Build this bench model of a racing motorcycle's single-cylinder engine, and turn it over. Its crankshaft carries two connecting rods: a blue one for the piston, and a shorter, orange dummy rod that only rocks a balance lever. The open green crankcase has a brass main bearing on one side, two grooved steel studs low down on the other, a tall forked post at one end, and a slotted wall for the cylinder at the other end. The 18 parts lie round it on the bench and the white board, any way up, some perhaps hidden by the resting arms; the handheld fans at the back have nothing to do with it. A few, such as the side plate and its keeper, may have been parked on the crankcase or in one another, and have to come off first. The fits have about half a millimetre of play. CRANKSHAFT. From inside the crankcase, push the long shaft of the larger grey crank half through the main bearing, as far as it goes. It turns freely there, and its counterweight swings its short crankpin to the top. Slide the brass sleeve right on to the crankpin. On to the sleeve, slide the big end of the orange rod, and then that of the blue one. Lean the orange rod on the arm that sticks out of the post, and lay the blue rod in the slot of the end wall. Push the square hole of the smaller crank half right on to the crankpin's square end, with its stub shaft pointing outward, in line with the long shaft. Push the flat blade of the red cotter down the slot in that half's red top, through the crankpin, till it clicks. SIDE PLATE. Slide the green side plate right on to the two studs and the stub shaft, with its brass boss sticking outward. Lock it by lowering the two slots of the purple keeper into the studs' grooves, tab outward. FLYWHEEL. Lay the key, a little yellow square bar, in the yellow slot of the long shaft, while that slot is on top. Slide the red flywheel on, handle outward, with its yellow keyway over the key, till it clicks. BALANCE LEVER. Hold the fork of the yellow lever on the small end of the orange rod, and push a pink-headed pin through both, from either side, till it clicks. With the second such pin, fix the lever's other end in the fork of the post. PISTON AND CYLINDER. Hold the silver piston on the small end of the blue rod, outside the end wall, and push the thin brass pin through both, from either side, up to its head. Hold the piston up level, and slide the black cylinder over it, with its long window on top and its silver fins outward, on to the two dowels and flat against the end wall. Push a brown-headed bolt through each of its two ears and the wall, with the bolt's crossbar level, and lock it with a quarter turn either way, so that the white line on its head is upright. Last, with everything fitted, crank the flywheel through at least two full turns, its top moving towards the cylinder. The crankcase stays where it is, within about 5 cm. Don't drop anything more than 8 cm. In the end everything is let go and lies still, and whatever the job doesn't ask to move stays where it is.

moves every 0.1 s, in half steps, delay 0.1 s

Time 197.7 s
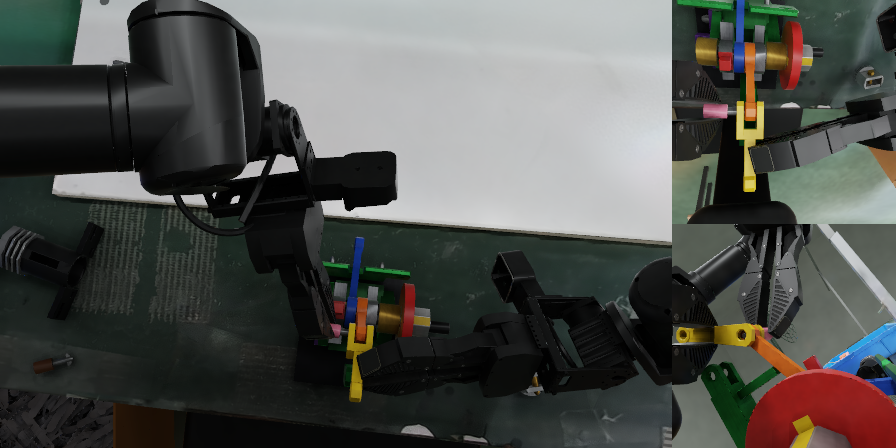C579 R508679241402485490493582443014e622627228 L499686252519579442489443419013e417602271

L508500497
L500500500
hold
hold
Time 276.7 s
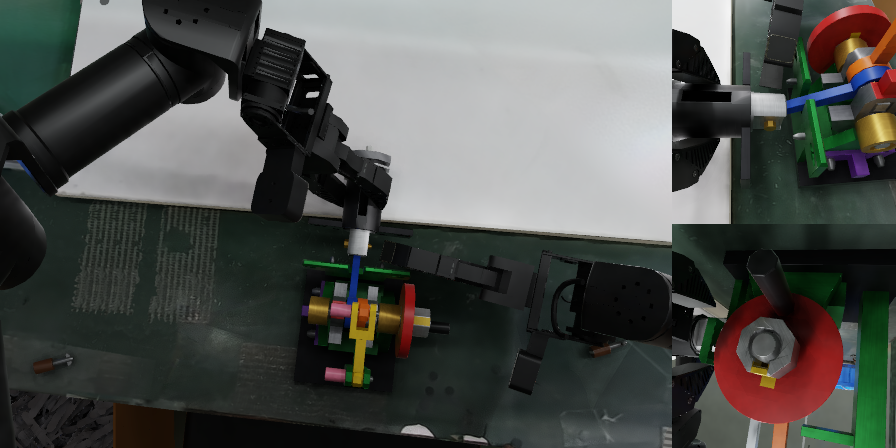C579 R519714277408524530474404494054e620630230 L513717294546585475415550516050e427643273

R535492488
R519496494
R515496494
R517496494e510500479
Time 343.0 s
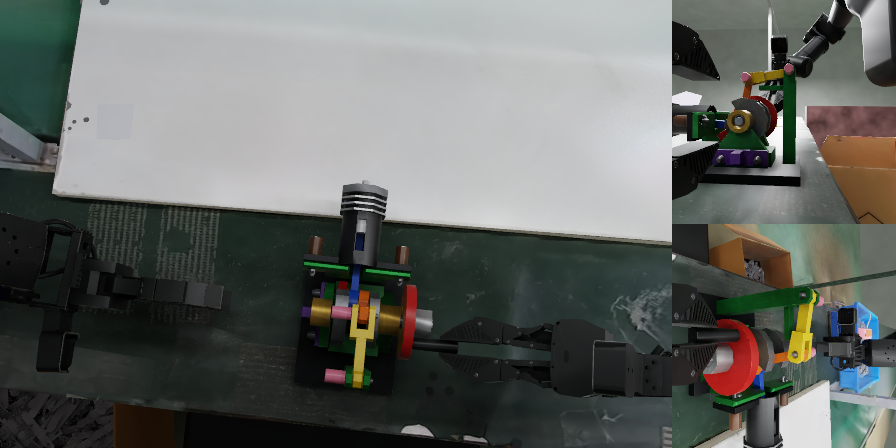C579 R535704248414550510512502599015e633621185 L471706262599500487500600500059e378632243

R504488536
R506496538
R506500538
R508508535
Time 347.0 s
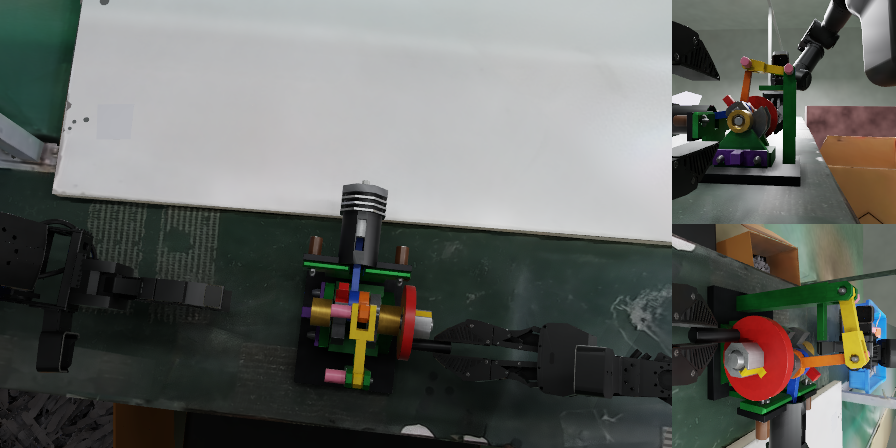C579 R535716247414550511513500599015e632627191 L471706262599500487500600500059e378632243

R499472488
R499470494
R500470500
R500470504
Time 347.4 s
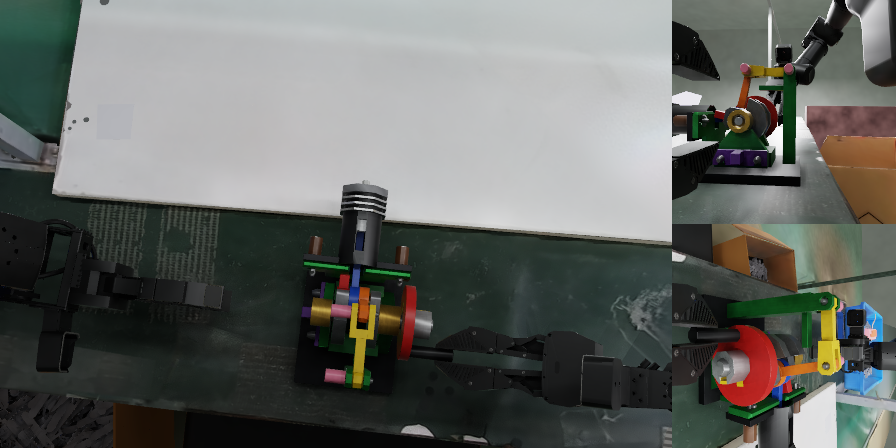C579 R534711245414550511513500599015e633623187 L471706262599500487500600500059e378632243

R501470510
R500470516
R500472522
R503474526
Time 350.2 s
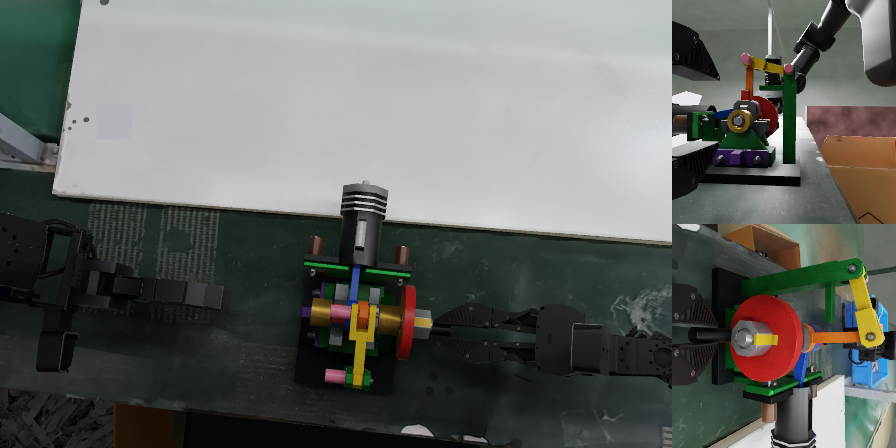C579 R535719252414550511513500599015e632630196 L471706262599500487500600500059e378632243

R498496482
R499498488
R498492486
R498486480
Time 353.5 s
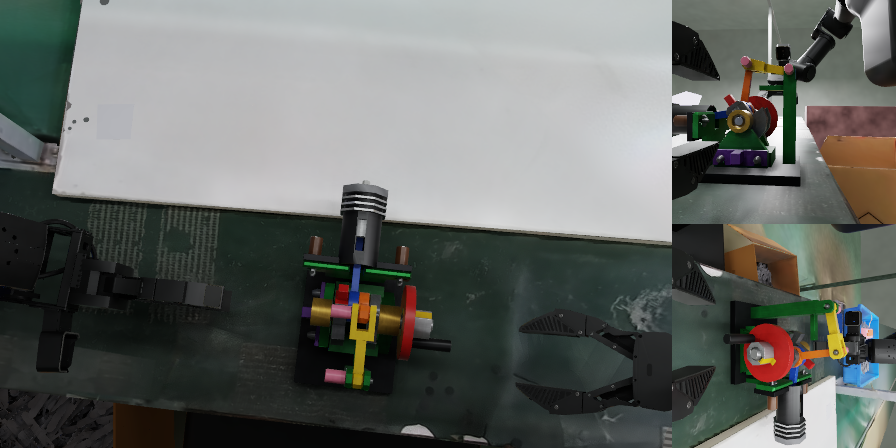C579 R556704244414550511513501599059e632615178 L471706262599500487500600500059e378632243

hold
hold
hold
hold
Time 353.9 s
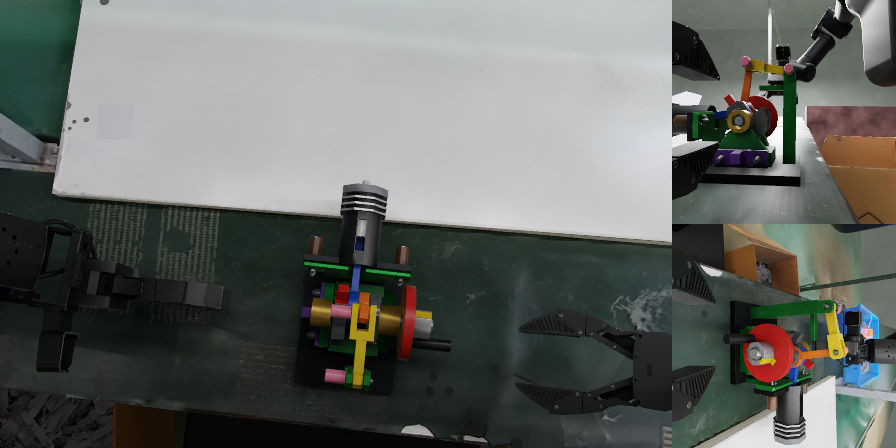C579 R556704244414550511513501599059e632615178 L471706262599500487500600500059e378632243

hold
hold
hold
hold
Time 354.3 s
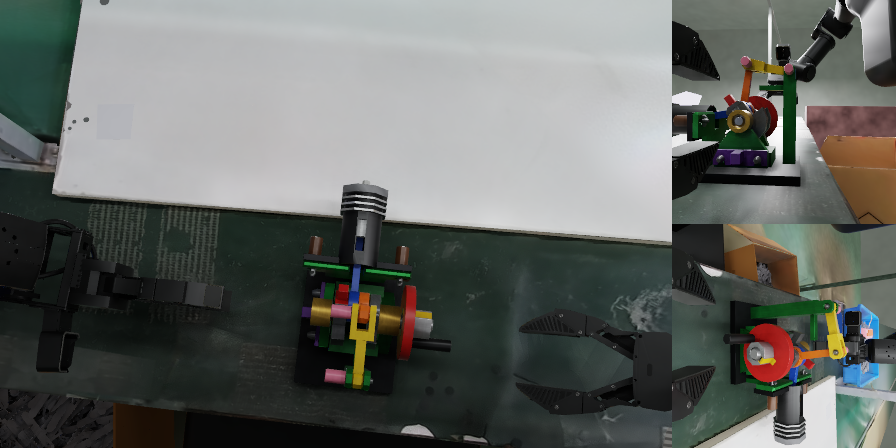C579 R556704244414550511513501599059e632615178 L471706262599500487500600500059e378632243

done
